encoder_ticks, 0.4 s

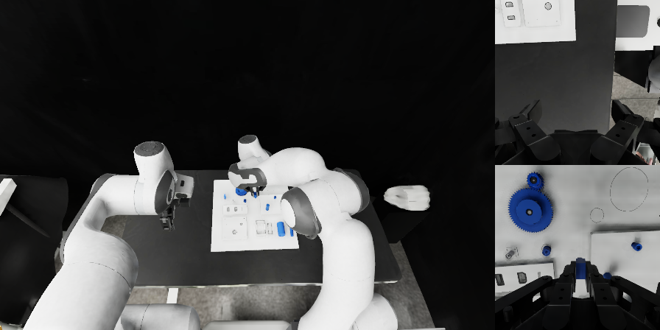R joints 14 31 6 -106 -11 128 -18, 576 -51 85, -9 -13 -99, 1 -99 13, 11. L joints 0 -40 -1 -153 0 112 45, 331 247 307, -2 1 -100, -100 1 2, 85. Camera -111 21 1093, 65 -3 -76, -2 -100 2
2212,2398,2121,844,1924,3509,1849,11,2046,1594,2038,312,2049,3321,2559,85

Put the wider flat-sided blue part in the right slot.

2289,2409,2132,876,1893,3440,1935,0,2046,1594,2038,312,2049,3321,2559,85
